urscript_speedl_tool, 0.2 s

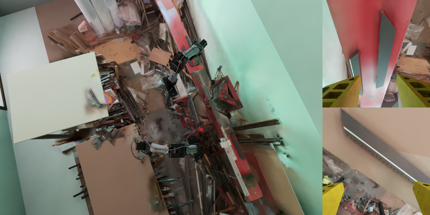R -156 1418 -132, -28 93 -25, -84 -11 53, 94. L 292 1300 725, 0 97 24, -89 11 -44, 48. Camera 1397, 0 98 18, 100 0 0

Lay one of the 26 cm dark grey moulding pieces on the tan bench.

speedl(in_tool([-0.037, -0.013, 0.013, -0.24, 0.27, 0.65]), a=5) # right
rq_move(0) # right
speedl(in_tool([0.009, 0.006, 0.048, -0.01, 0.02, 0.06]), a=5) # left
rq_move(129) # left
